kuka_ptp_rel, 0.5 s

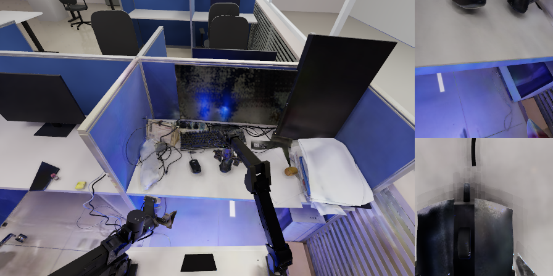R joints 19 146 135 -72 7 45, 497 -156 34, 12 -8 -99, -45 -89 2, 68. L joints -37 34 3 4 0 -24, 204 144 83, 69 -55 -48, -39 -83 39, 88. Camera -120 -9 893, 69 -3 -72, -2 -100 3

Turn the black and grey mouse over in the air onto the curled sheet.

R: PTP_REL {A1 -3.60, A2 -11.35, A3 -12.11, A4 2.71, A5 -2.60, A6 -19.92}
R: GRIP(29.9)
L: PTP_REL {A1 -5.85, A2 15.23, A3 8.97, A4 1.93, A5 -10.14, A6 -4.83}
